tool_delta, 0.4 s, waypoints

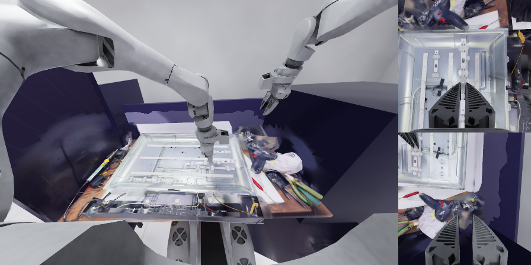R 356 219 604, 0 90 44, 0 -44 90, 38. L 45 441 448, 12 97 20, -5 21 -98, 13. Base. Camera 565, -2 50 87, 100 5 0

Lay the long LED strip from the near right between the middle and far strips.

R500500500500500500501 L444418493504507500496 B500500500
